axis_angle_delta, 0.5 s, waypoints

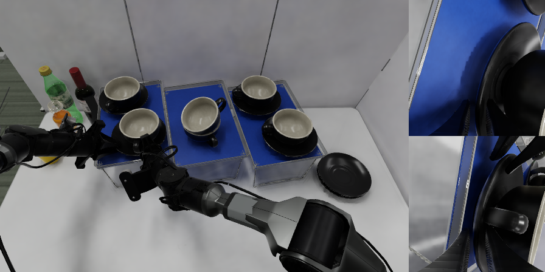R 385 160 162, 72 45 -52, 45 27 85, 14. L 412 256 159, 44 -61 -66, 39 -53 75, 15. Camera 1 8 732, 61 0 -79, 0 -100 0

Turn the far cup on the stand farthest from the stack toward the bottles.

right position: -2.1 -1.5 1.5; rotation: -0.42 0.22 -0.88 0.8; gripper: 1.4
left position: -1.4 1.6 2.3; rotation: -0.44 -0.29 -0.85 0.3; gripper: 1.4
